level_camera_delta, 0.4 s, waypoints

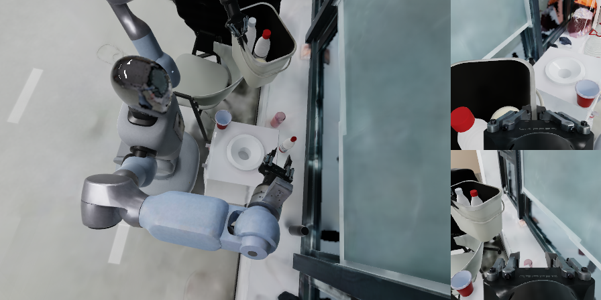R 238 657 208, 42 52 75, 87 2 -49, 42. L 158 762 679, 42 65 -63, -89 17 -43, 8. Camera 1860, 9 95 31, 100 -10 0

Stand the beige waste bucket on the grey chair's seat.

R500500500500500500501 L431551632482463506492
